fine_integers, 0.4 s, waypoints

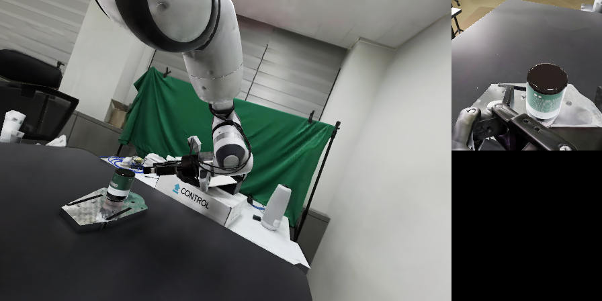R 624 -24 174, -28 87 -41, 95 31 0, 84. Camera 81 -367 349, 98 22 -4, 21 -90 37
62404,-2426,17420,-12302,-16892,-7901,8398

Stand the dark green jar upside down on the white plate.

done
